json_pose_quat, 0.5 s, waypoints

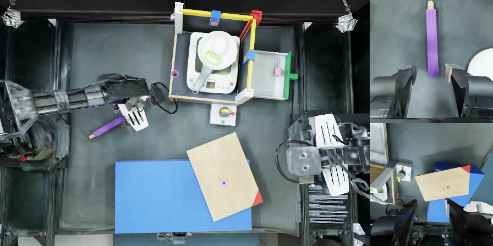R -32 -256 297, -6 32 -95, -99 -15 1, 45. L 72 197 57, -23 41 -88, 88 48 0, 41. Camera -4 5 848, 8 -2 -100, 0 -100 2
{"right": {"position": [-0.032, -0.256, 0.297], "rotation": [0.102, -0.746, 0.646, 0.127], "gripper": 0.045}, "left": {"position": [0.072, 0.197, 0.057], "rotation": [0.210, -0.497, -0.833, -0.123], "gripper": 0.041}}

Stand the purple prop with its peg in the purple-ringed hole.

{"right": {"position": [-0.032, -0.255, 0.297]}, "left": {"position": [0.070, 0.205, 0.049], "rotation": [0.220, -0.490, -0.834, -0.130], "gripper": 0.042}}
